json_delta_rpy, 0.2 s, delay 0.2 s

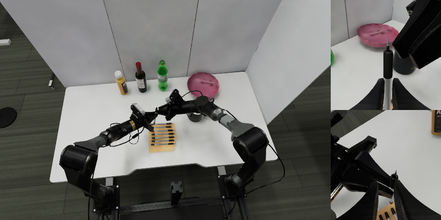R 336 18 227, 22 85 -48, 85 -41 -34, 17. L 338 49 184, 52 -78 -34, -81 -58 10, 8. Camera -133 16 1063, 49 -2 -87, -8 -100 -2

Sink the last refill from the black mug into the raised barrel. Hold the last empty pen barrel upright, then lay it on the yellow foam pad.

{"right": {"position": {"x": -9.8, "y": -33.4, "z": 17.3}, "rotation": {"roll": -0.1, "pitch": -0.6, "yaw": -4.8}}, "left": {"position": {"x": -10.8, "y": -3.6, "z": -9.9}, "rotation": {"roll": 8.0, "pitch": -2.2, "yaw": -0.3}, "grip": 0.00}}
